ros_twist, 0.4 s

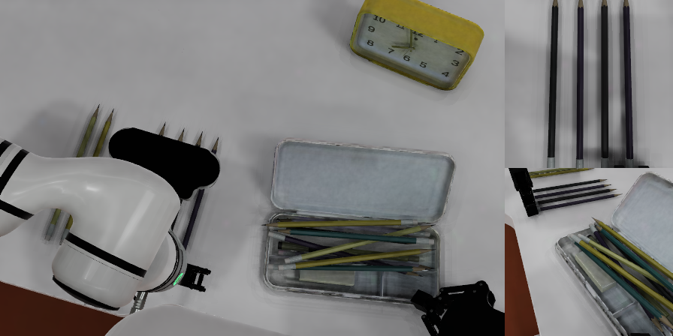R 249 -151 25, 29 69 -67, 92 -39 0, 0. L 212 127 14, 12 0 -99, -2 -100 0, 14. Camera 109 9 752, 32 8 -94, 25 -97 0

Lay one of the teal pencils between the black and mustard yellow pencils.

right_twist: {linear: {x: 0.000, y: 0.000, z: 0.000}, angular: {x: 0.00, y: 0.00, z: 0.00}}
right_gripper: {position: 0.000}
left_twist: {linear: {x: 0.026, y: -0.066, z: 0.050}, angular: {x: 0.05, y: -0.04, z: -0.46}}
left_gripper: {position: 0.009}
